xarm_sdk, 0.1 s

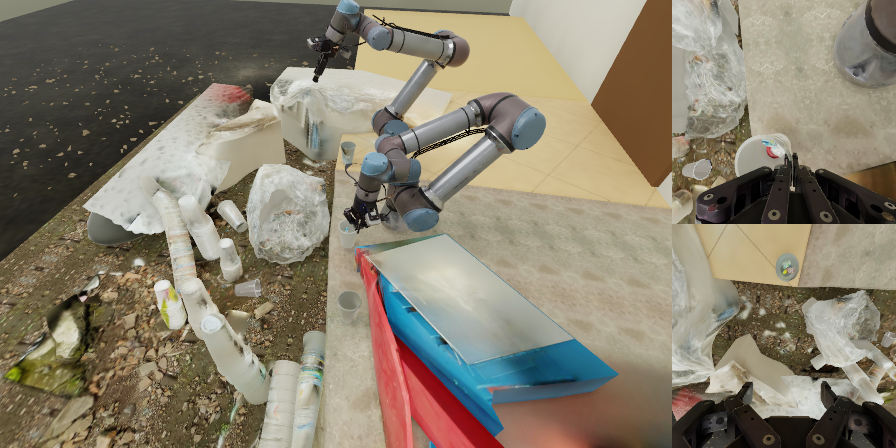R 379 -242 601, 47 2 -88, -3 100 0, 88. L 168 363 282, 14 -2 -99, -98 13 -14, 3. Camera 192 1258 1171, 5 -72 -69, -100 -6 0
right.set_servo_cartesian([378.7, -241.9, 600.8, 179.7, 28.3, -178.3])
right.set_gripper_position(849)
left.set_servo_cartesian([168.3, 363.2, 282.0, -172.1, 0.0, -97.8])
left.set_gripper_position(29)

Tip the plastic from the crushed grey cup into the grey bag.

left.set_servo_cartesian([168.2, 363.2, 299.5, -172.1, -0.1, -97.8])
left.set_gripper_position(2)
